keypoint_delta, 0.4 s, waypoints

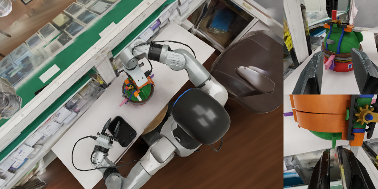R -48 737 276, 0 100 -1, -81 -1 -59, 14. L -123 762 66, 35 -5 93, 94 0 -35, 33. Camera 919, 0 97 24, 100 0 0

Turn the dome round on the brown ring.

R497536503504498509497500504 L500500500496500502504500499
